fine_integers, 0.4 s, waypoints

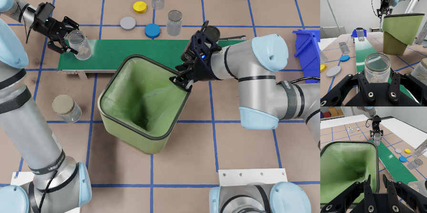R 373 -78 274, 29 54 -79, 89 -46 0, 41. L 584 269 129, -31 -84 -45, -94 34 0, 72. Camera 0 -5 926, 38 -3 -93, -2 -100 3
37322,-7822,27401,-23007,-13979,-7945,4146,58357,26893,12947,12170,-17397,7466,7170

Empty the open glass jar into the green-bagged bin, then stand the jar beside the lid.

37317,-7832,27395,-23017,-13960,-7947,0,56892,25103,15899,11777,-17466,7307,3139
